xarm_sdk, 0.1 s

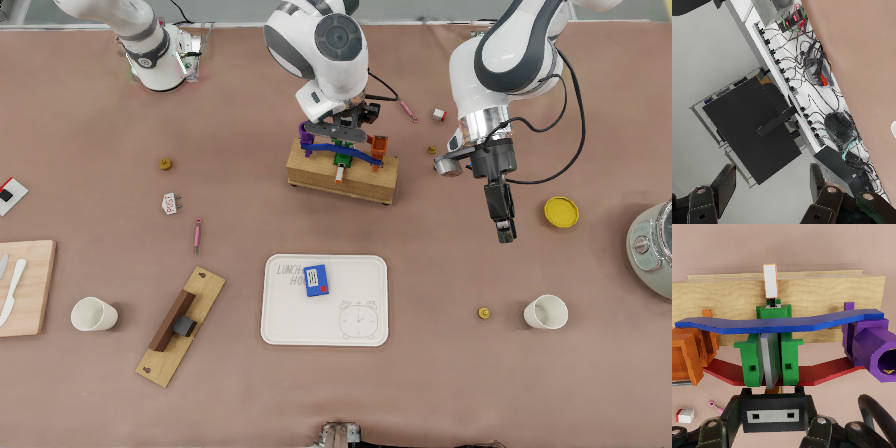R 311 25 229, -25 4 -97, -21 -98 1, 50. L 622 314 326, 94 19 -30, -35 45 -82, 60. Camera 852 20 1050, -33 -2 -94, -1 100 -2
right.set_servo_cartesian([310.8, 24.8, 228.8, 179.5, 14.6, -12.1])
right.set_gripper_position(501)
left.set_servo_cartesian([622.0, 314.0, 326.3, -109.7, 28.9, -88.6])
left.set_gripper_position(606)

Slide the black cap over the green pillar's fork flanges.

right.set_servo_cartesian([311.2, 24.3, 226.7, 180.1, 14.8, -12.0])
right.set_gripper_position(102)
left.set_servo_cartesian([622.0, 314.0, 326.3, -109.6, 28.9, -88.4])
left.set_gripper_position(605)
